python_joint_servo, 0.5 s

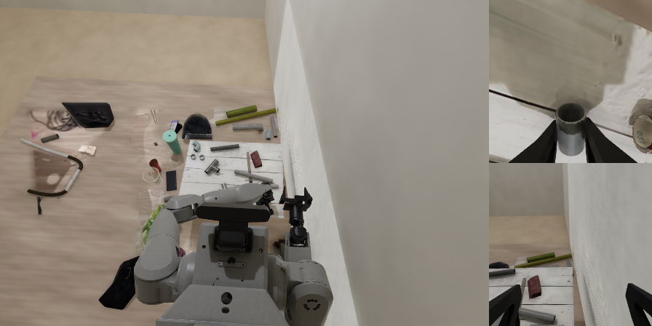R joints 37 -5 -3 143 -7 -22 -2, 401 -241 365, 99 0 -11, -1 -100 -2, 89. L joints 43 14 -83 -80 -48 1 77, 453 -118 21, 5 2 -100, -36 93 0, 23. Camera -31 -33 1440, 46 2 -89, 5 -100 1
right.servo_j([0.651, -0.084, -0.054, 2.504, -0.129, -0.389, -0.042])
right.gripper.move(0.089)
left.servo_j([0.745, 0.244, -1.454, -1.398, -0.844, 0.010, 1.349])
left.gripper.move(0.023)

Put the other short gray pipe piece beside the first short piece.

right.servo_j([0.652, -0.086, -0.050, 2.504, -0.128, -0.384, -0.039])
left.servo_j([0.755, 0.262, -1.428, -1.466, -0.832, 0.042, 1.400])
left.gripper.move(0.000)
